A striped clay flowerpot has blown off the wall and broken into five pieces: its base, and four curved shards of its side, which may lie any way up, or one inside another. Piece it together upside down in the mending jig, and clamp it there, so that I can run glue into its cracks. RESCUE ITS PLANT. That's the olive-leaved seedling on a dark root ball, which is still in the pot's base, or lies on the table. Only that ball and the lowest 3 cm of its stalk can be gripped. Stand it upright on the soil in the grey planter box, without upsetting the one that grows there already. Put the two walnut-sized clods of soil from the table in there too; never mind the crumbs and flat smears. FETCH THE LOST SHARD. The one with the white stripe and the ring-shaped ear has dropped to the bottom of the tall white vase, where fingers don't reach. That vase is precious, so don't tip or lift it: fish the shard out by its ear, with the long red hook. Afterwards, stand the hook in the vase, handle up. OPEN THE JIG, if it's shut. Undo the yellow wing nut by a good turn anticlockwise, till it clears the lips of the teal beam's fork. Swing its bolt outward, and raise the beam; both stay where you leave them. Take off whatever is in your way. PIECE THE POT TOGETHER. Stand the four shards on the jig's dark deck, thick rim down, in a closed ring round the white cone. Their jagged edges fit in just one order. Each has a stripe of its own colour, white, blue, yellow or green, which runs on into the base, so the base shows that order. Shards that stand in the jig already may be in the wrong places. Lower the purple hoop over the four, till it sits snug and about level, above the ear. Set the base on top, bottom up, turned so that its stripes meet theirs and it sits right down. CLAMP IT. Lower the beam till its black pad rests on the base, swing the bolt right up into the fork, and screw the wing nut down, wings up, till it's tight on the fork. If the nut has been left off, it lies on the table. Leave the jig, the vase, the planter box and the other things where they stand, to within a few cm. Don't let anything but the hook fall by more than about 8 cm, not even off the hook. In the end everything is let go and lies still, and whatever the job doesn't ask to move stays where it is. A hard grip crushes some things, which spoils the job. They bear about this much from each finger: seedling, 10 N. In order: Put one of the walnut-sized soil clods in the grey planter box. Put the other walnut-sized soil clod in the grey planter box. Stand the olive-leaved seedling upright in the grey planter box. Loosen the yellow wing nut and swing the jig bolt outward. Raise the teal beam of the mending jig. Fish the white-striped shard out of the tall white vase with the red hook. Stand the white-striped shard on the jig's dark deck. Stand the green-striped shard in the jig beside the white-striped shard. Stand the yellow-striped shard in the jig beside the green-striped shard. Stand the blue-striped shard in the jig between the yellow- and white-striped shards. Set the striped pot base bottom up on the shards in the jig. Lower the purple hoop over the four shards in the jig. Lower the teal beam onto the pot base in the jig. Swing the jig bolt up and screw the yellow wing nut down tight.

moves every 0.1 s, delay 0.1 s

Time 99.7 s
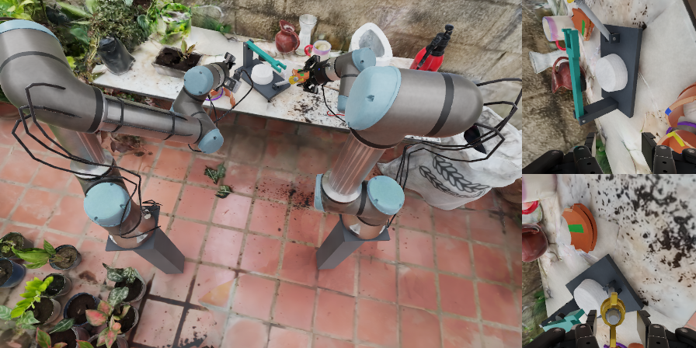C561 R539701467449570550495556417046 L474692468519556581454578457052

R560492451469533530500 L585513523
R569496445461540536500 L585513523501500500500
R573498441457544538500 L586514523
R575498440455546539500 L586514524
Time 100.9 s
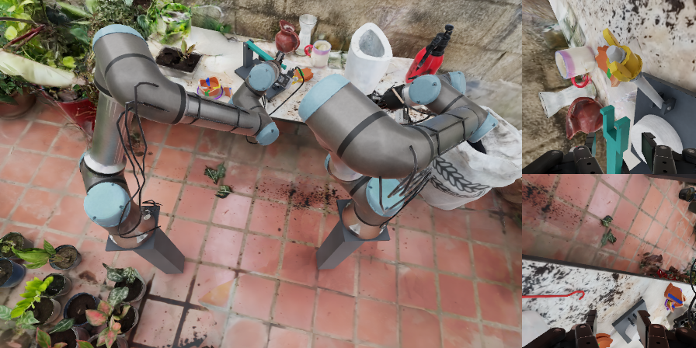C561 R591700430435567535424439476046 L517701484520555581454578458052

R590522491444544530500 L508521532
R591528503443543529500 L506518527
R590532514442543527500 L504513519
R590536521441542526500 L502508512
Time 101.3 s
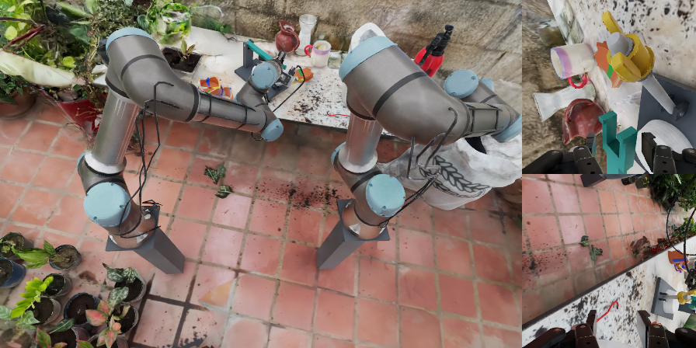C561 R612704427429564529445424534046 L519706491520555581454578458052

R589538525440541524500 L501505507
R588539528439541523500 L500502504
R588540529438540522500 L500501502
R587540530437540521500
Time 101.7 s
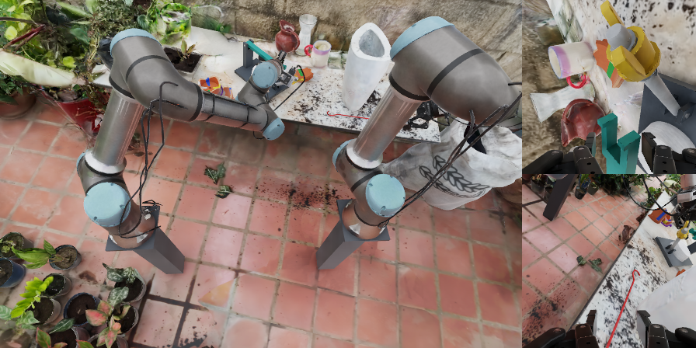C561 R634713432425562523480446581046 L520707493519555581454578458052

R573534525446533517500
R560528521456527513500
R540519514470518509500
R524512508482511505500
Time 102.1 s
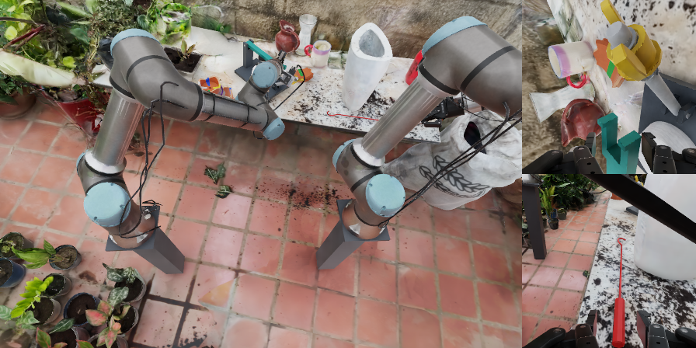C561 R652721438421559517512488598046 L519708494519555581454578458052

R513506504490505503500
R506503502495502501500
R503501501
hold
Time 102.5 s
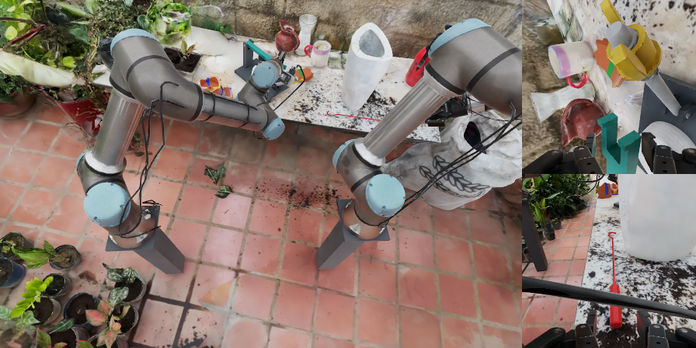C561 R656723440420558516519500598046 L519708494519555581454578458052

hold
hold
hold
hold
